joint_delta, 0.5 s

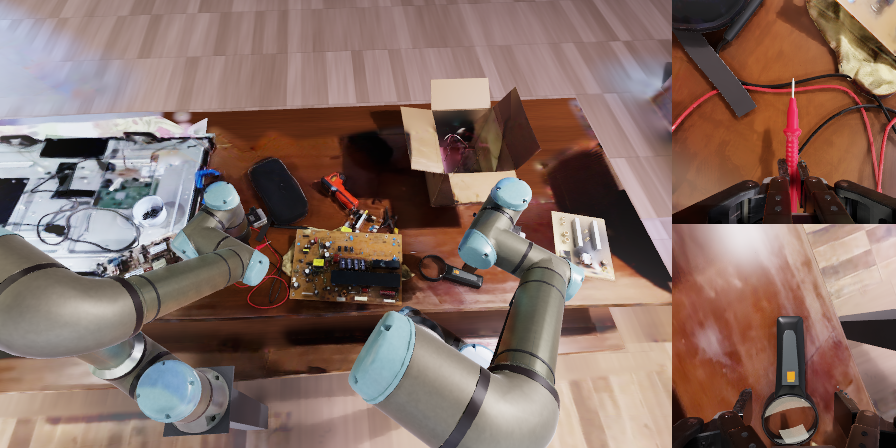R joints 52 -113 138 -116 -90 -104, 310 -406 136, 0 -1 -100, -92 39 0, 69. L joints 57 -86 134 -138 -90 -152, 402 230 44, 0 0 -100, -87 -49 0, 9. Camera -117 -25 1084, 50 -2 -86, -5 -100 -1

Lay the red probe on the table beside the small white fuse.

R500500500500500500501 L511410609482499228491
